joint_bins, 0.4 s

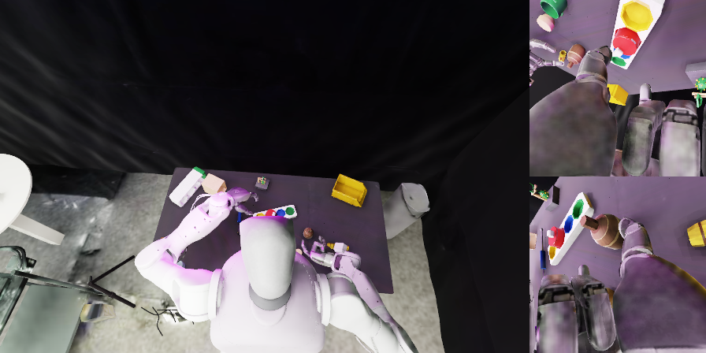R joints -33 -46 94 117 97 -47 -14, 301 -202 78, 94 24 -26, 25 -97 0, 71, tips -53 -56 200, -52 -141 201, -25 -78 97, -4 -80 91, 14 -85 82. L joints 45 -52 37 104 -108 22 -7, 434 96 134, -9 -38 -92, 97 -24 0, 61, tips -49 68 196, -50 141 196, -22 83 95, -3 85 90, 15 90 78. Camera -93 -1 1357, 50 3 -87, 4 -100 -1

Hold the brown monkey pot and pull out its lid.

156 144 113 103 109 120 120 195 128 128 128 128 128 128 128 128 128 128 128 128 128 128 128 128 128 128 128 128 128 128 169 128 128 128 128 128 128 128 128 128 128 128 128 128 128 128
